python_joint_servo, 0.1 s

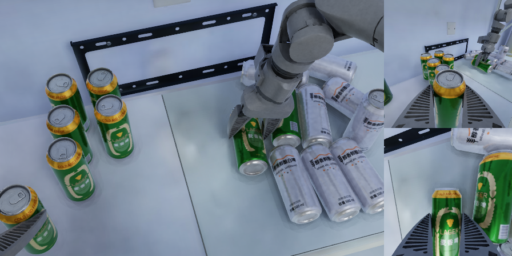R joints 1 -17 -107 -50 149 -59 -38, 574 -36 39, 5 18 -98, 17 -97 -17, 69. L joints 155 0 -52 -146 -32 14 -48, 283 345 186, 86 -32 -40, -34 -94 2, 70. Camera 24 36 826, 57 6 -82, 10 -100 0
right.servo_j([0.022, -0.293, -1.860, -0.875, 2.594, -1.022, -0.660])
right.gripper.move(0.069)
left.servo_j([2.707, 0.005, -0.907, -2.547, -0.556, 0.250, -0.832])
left.gripper.move(0.070)

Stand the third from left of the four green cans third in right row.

right.servo_j([0.026, -0.297, -1.863, -0.875, 2.636, -1.055, -0.686])
right.gripper.move(0.059)
left.gripper.move(0.030)
